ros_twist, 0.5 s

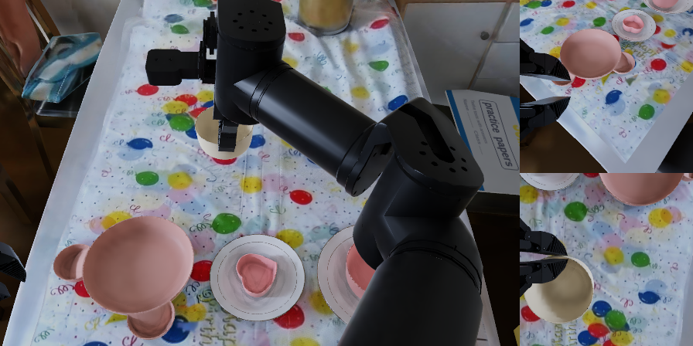R 577 -147 102, 5 12 -99, 100 5 6, 4. L 295 120 145, 15 -37 -92, -62 69 -38, 23. Camera 16 -203 699, 64 0 -77, 0 -100 0

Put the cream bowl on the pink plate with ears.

right_twist: {linear: {x: -0.032, y: 0.016, z: -0.002}, angular: {x: 0.00, y: 0.00, z: 0.03}}
right_gripper: {position: 0.000}
left_twist: {linear: {x: 0.000, y: 0.000, z: 0.000}, angular: {x: 0.00, y: 0.00, z: 0.00}}
left_gripper: {position: 0.024}
